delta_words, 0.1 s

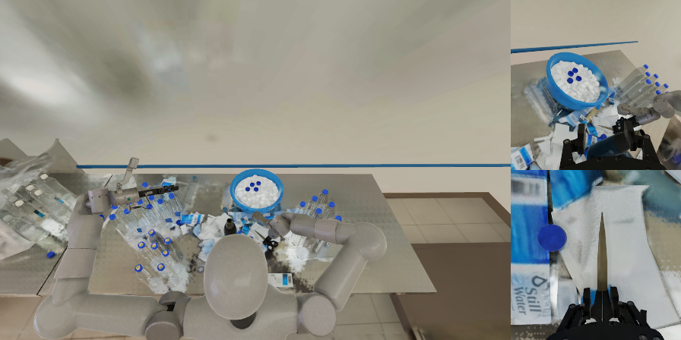R 83 1097 510, -19 97 17, 67 0 75, 24. L -346 717 570, 79 34 52, 61 -57 -55, 49. Camera 1115, 1 72 69, 100 -2 0

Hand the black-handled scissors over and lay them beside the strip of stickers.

R right 1 up 46 away 2 close 24 L right 0 open 1
